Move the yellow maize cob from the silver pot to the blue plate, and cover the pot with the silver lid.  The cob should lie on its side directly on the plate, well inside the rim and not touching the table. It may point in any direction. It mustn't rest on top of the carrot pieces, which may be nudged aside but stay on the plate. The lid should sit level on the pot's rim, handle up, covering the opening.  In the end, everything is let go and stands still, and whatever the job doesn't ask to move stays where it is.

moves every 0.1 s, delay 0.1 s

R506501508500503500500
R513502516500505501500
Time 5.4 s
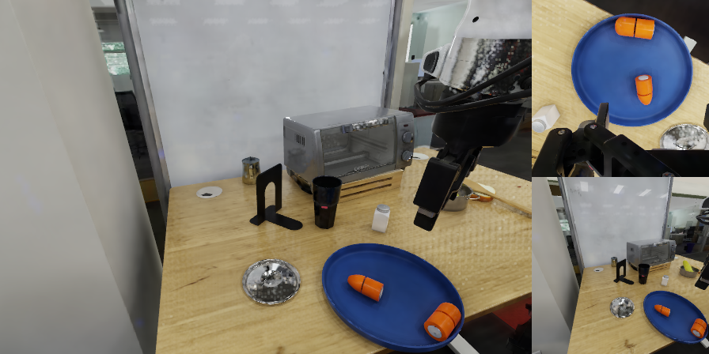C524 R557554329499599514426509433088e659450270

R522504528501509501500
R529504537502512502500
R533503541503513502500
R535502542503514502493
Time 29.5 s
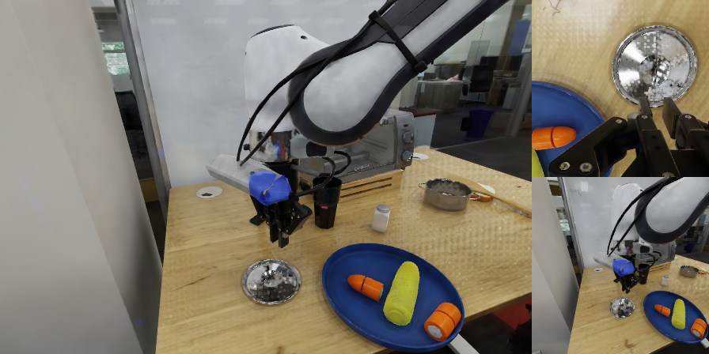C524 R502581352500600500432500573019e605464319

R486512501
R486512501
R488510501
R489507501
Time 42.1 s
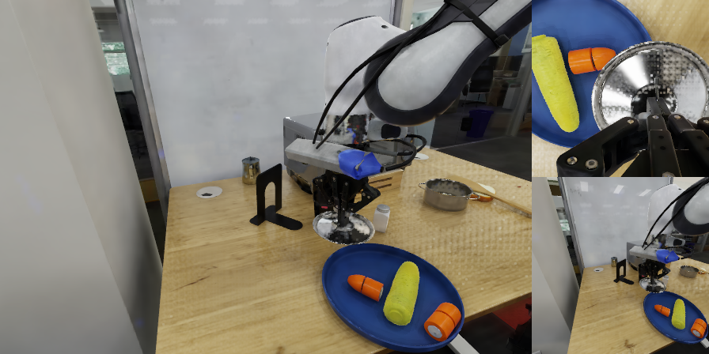C524 R537578362502600499434502575003e622452308

R528495517501497503496
R530496519501497503496
R535496521502496502496
R527496518502496502496
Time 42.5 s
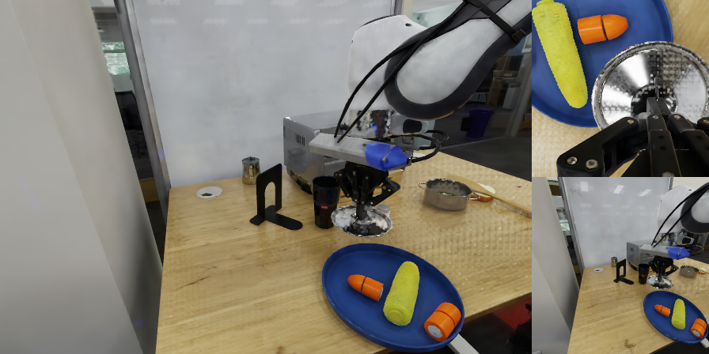C524 R548578366502600498434502575003e627450305

R527496519502497502496
R528496521502497502496
R533497524502497502496
R526497521501497502496
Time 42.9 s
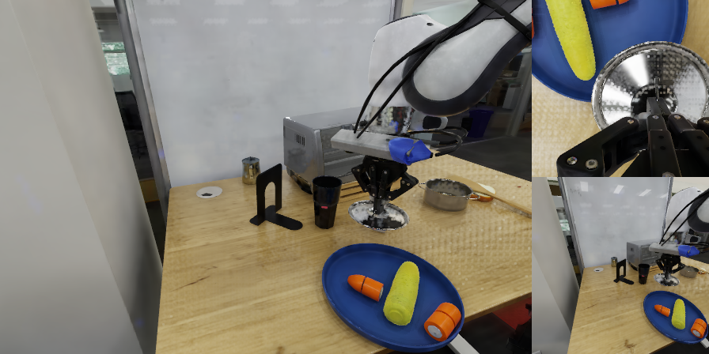C524 R558578371502600499434502575003e631449303

R527498522501496502496
R528498524502496502496
R532498527502496501496
R525498523502497501496
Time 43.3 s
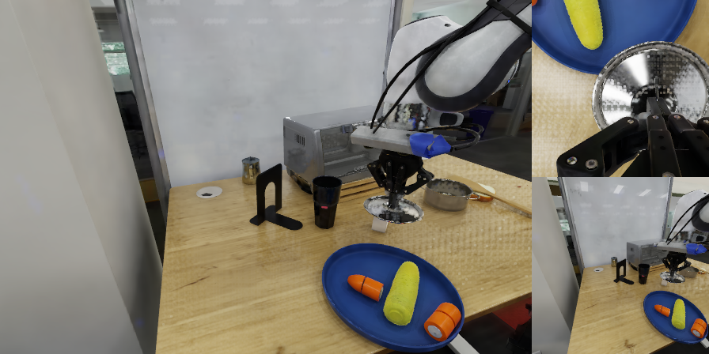C524 R568578376501600498434502575003e634448302

R526498525502497501496
R527498527502496501496
R532499530502496501496
R525499526502496501496
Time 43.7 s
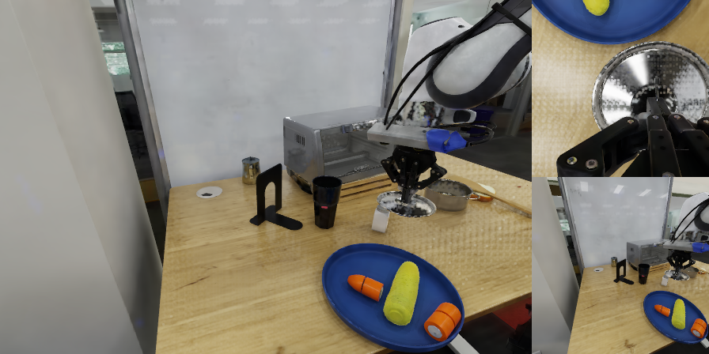C524 R578578382501600498434502575003e636448302

R526499528502497501496
R527500529502497501496
R531500533502496501496
R524501528502496501496
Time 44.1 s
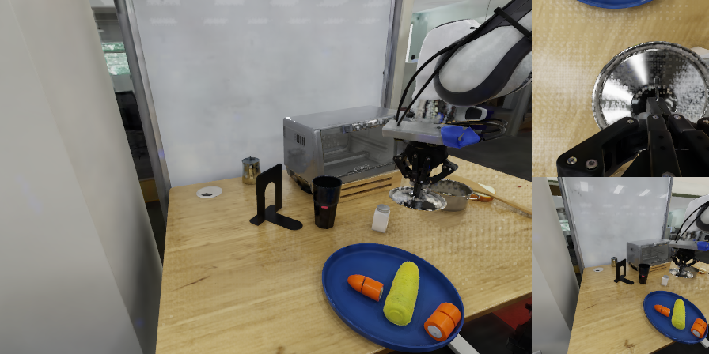C524 R589578389500600498434502575003e638448303

R525502530502496501496
R525503533502497500496
R529505537502497500496
R522505533502497500496
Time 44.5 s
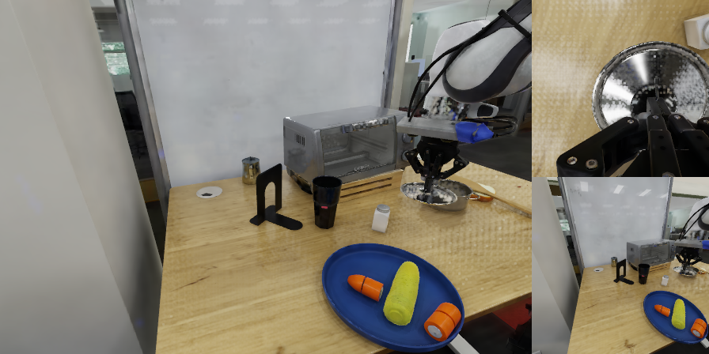C524 R597578393500600498434501575003e639448304

R524506536502496500496
R525506539502496500496
R529506544501496499496
R522505539501497499496
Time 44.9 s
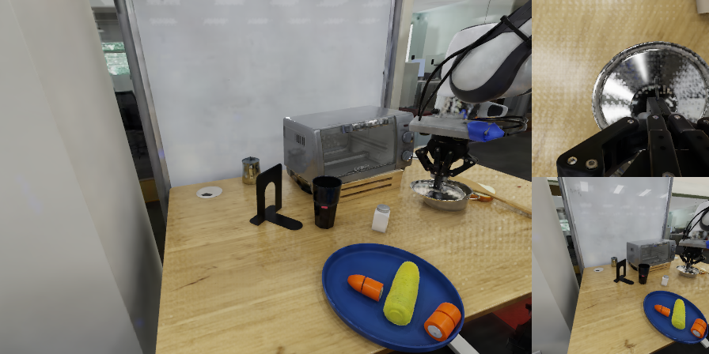C524 R608579400499600499434500575003e640449307

R524506541501497499496
R525506541501496499496
R530507544501496500496
R524506539501496500496
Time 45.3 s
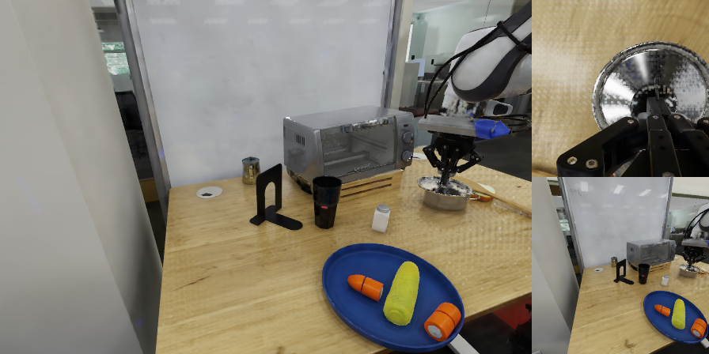C524 R616580407499600499434500575003e640450311

R524506539501497499496
R521506537501497499496
R519506536501496499496
R518506534500496499496
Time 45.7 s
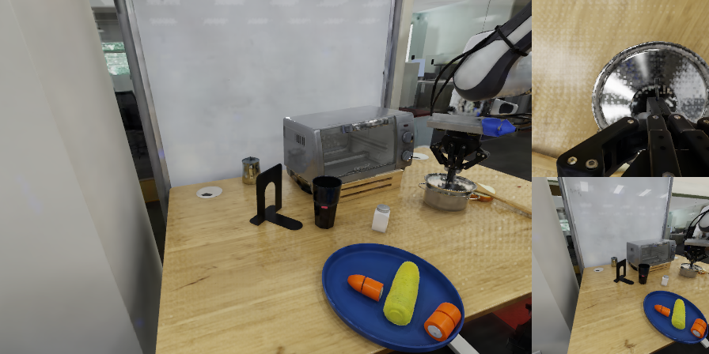C524 R623581412499600500434500575003e640451315

R516506531500496499496
R511505527500497499496
R509504524500497499496
R507504522500496499496
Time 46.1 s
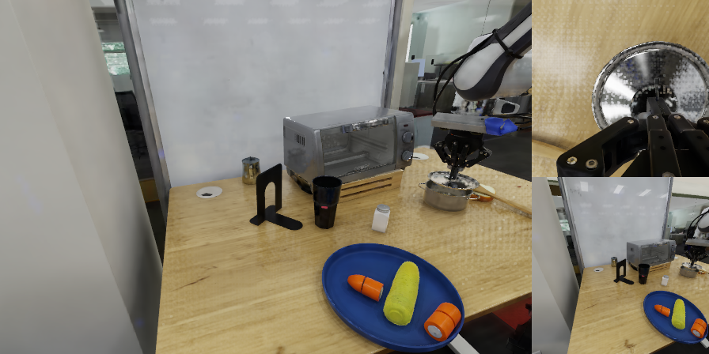C524 R628582417499600500434500575003e640452318

R507503521500496499496
R507504521500496499496
R508504521500497499496
R508504521500497499496
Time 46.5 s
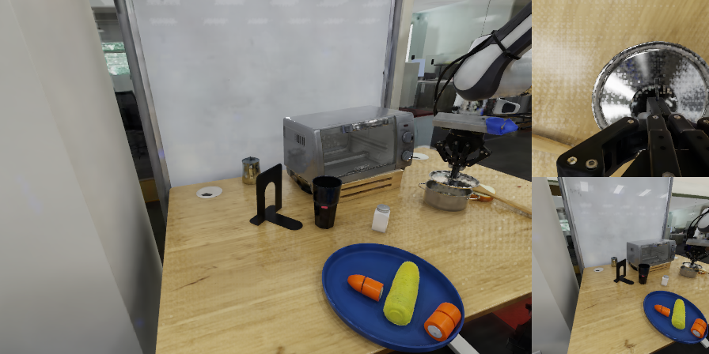C524 R630582419499600500434499575003e640452319

R506504519499497499496
R504503517499496499496
R502503516499496499496
R501503514499496499496
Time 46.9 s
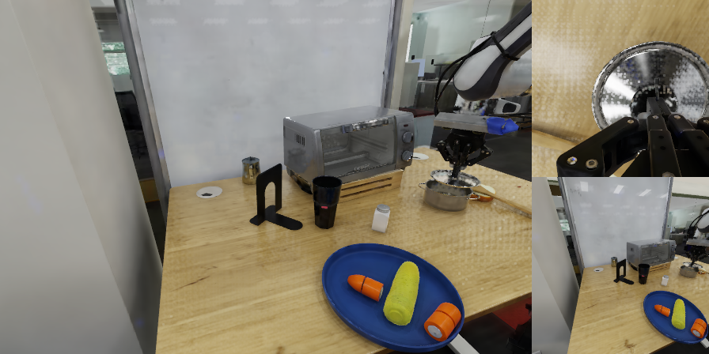C524 R632582421499600500434499575003e640453321

R500502513499497499496
R501502513499497499496
R500502512
R500502509
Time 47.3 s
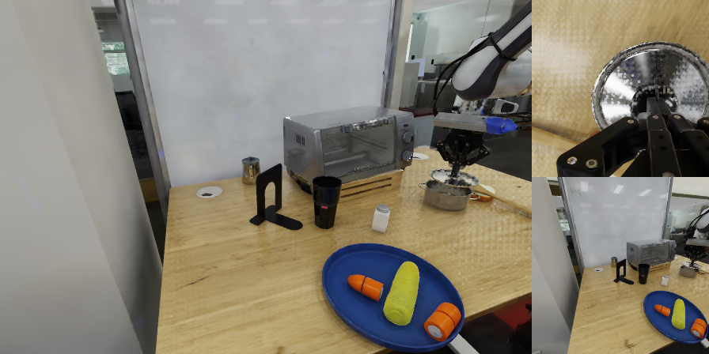C524 R632583422500600500433500574003e640453322

R499502506
R499500502
hold
R500498498
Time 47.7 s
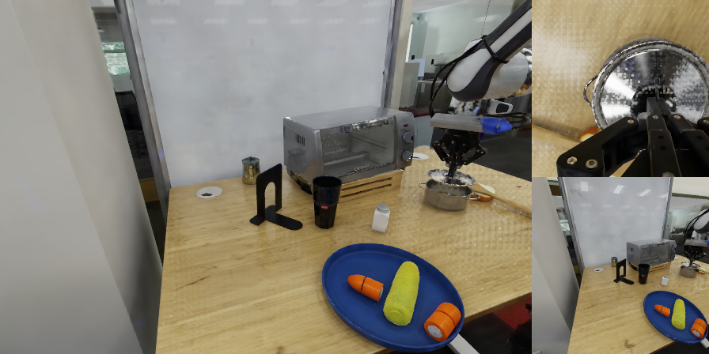C524 R632584425500600499432501573003e640455324

R501498498
R501498497
R501498497
R501498497
R501498497
R501498497
R501498497
R501499497
R501500497
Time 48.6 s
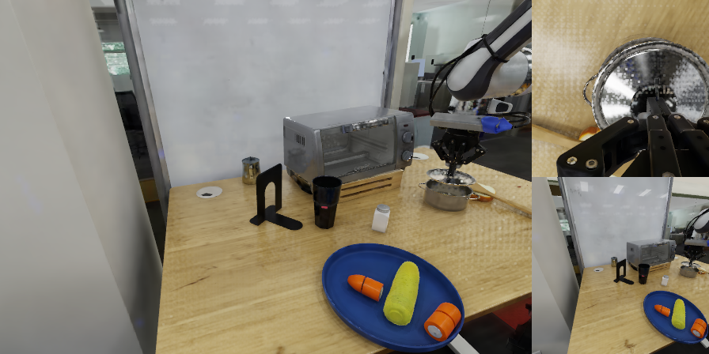C524 R632583425500600499432500573003e640455324

R501501498
R501501499
R500500500
hold
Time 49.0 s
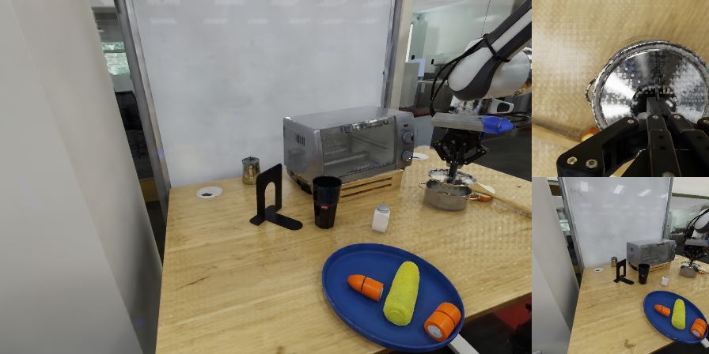C524 R632583424500600499431501573003e640454324

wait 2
R500507500
R500512500
R499513500
R499515503
R499515505
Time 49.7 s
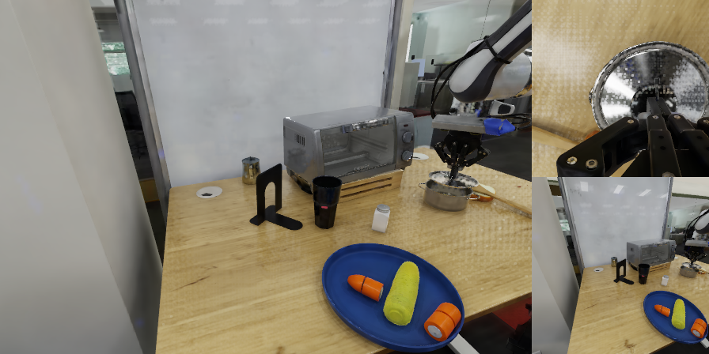C524 R632584422500600498431501573003e640454324

R498516506
R498514506
R498515507
R498515507
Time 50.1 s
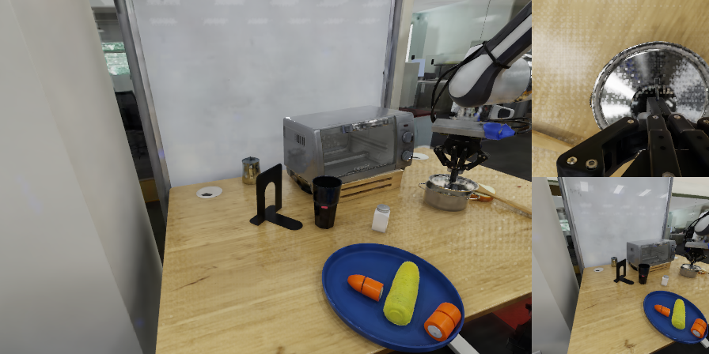C524 R633587422501600498431502573003e639455325

R497515507
R497513507
R497510507
R497508507
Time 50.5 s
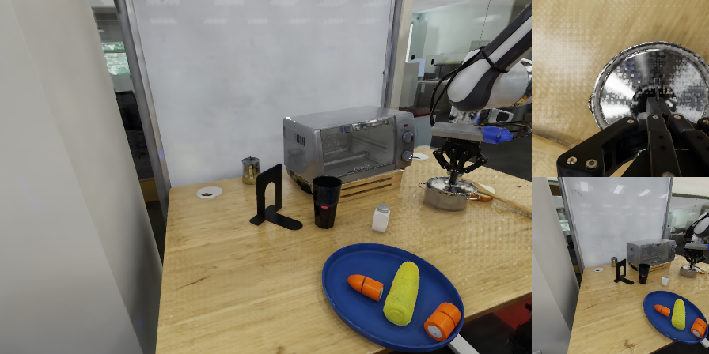C524 R633589422501600498431502573003e639456326

R497507507
R497506506
R497504504
R498502503
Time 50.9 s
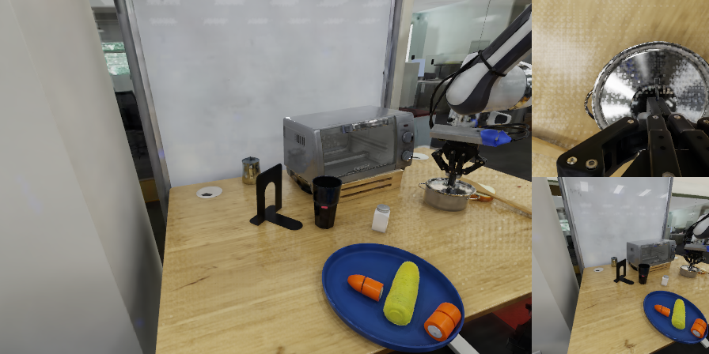C524 R632590423501600500431501573003e639456327

R498501503
R499501502
R500500502
R500499502
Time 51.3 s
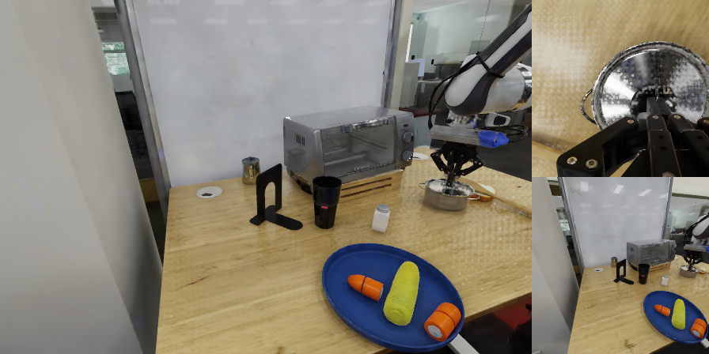C524 R632591423500600500432501573003e639456328

hold
hold
hold
hold
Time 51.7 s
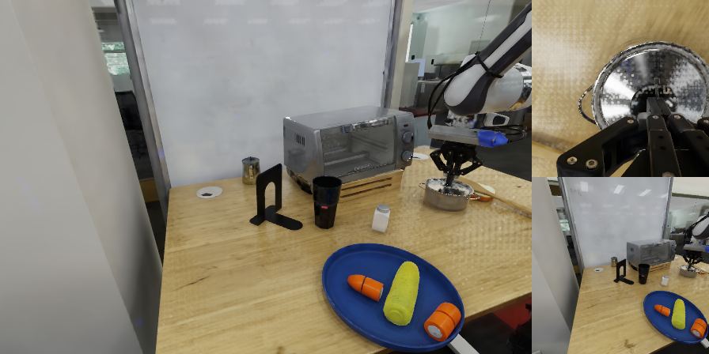C524 R632591424500600500432500573003e638457328

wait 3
R501499498500499500516
R501499498500500500516
R501499498500500500515
R500499498500500500505
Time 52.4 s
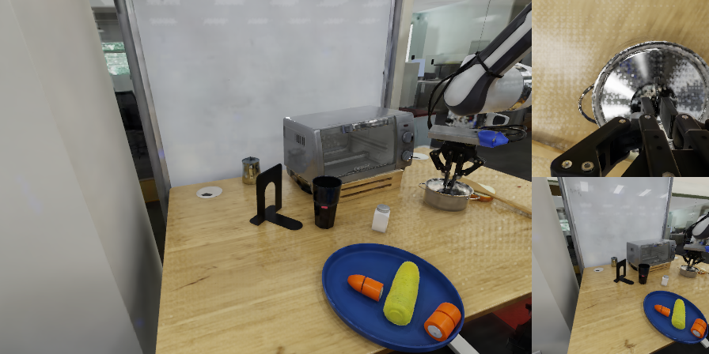C524 R632591424500600500432500573017e639457328

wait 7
R500489498
R500478498
R500459498
R501444498
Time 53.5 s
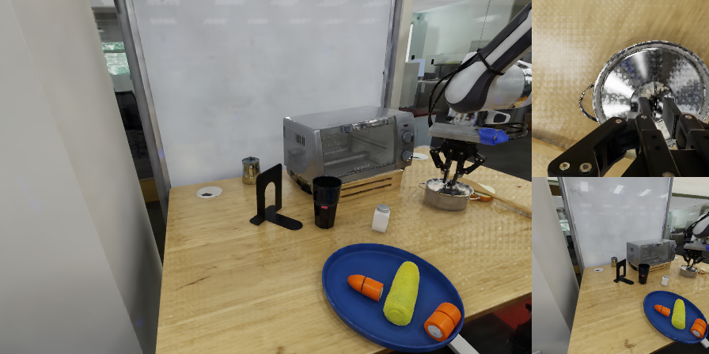C524 R632588424500600500432500573019e639456326

R501443499
R503449500
R505469501
R506486501
